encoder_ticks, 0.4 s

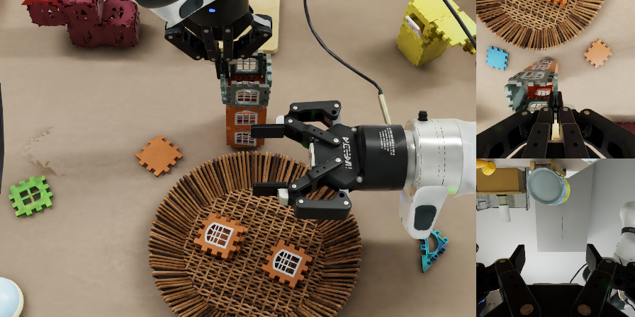R joints -4 1 20 -145 103 100 32, 391 -2 186, -5 100 -1, -100 -5 0, 72. L joints -13 18 -24 -97 6 115 143, 547 43 150, -1 -5 -100, -1 100 -5, 6. Camera -7 2 867, 50 2 -86, 4 -100 0
2008,2064,2272,401,3216,3182,2418,72,1897,2255,1780,941,2116,3361,3674,6

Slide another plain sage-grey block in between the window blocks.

2008,2064,2272,401,3216,3182,2418,72,1914,2236,1779,910,2086,3391,3703,0
